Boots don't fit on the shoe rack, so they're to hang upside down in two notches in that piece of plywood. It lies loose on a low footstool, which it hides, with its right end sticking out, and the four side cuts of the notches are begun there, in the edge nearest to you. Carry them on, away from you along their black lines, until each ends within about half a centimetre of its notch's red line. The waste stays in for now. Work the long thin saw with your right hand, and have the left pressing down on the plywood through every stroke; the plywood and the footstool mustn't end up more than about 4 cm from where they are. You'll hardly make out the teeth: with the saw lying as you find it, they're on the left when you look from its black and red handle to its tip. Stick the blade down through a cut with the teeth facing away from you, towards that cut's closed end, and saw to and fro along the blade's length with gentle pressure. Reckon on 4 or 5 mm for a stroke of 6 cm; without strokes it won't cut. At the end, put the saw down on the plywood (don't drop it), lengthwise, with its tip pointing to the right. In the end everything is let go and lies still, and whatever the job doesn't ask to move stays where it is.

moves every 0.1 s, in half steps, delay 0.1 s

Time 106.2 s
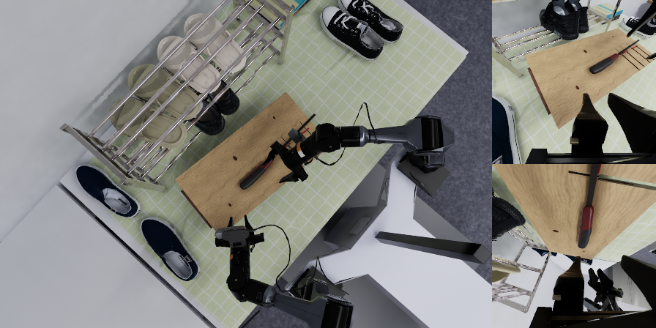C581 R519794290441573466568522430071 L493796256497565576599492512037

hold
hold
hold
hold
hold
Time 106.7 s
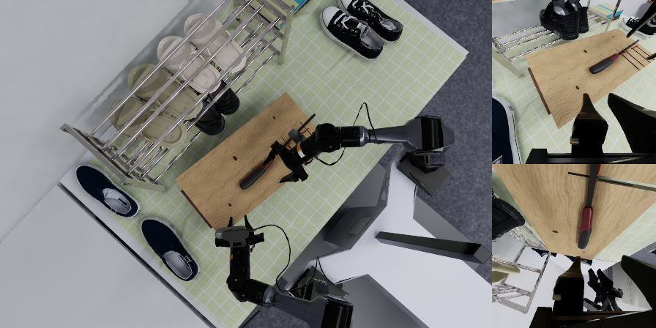C581 R520794290442573466568522430071 L493796256497565576599492512037

hold
hold
hold
hold
hold
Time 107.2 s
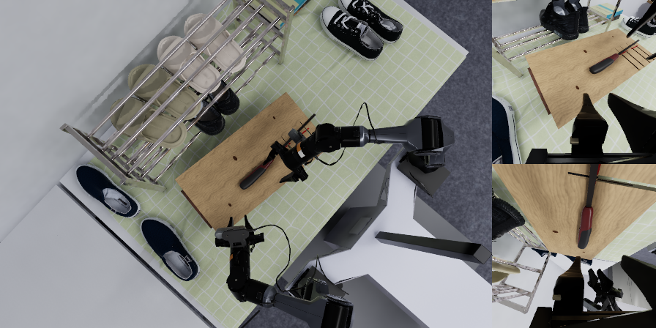C581 R520794290442573466568522430071 L493796256497565576599492512037

hold
hold
hold
hold
hold
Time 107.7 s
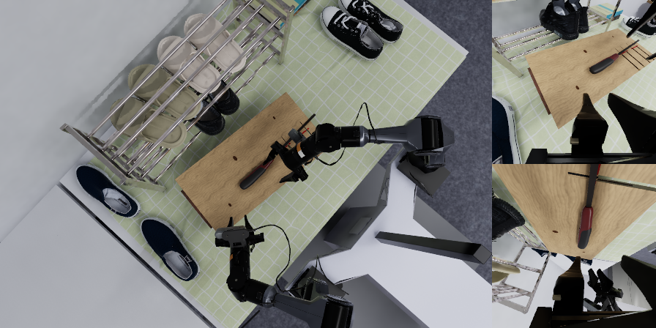C581 R520794290442573466568522430071 L493796256497565576599492512037

done
